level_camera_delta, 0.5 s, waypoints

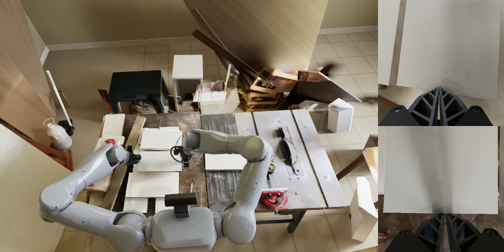R -66 1186 593, -28 96 8, -4 -9 99, 0. L -318 1179 586, 27 91 32, 8 31 -95, 0. Camera 1271, -2 82 57, 100 2 0

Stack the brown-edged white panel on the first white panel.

R621465513501500504500 L645470511500505498500
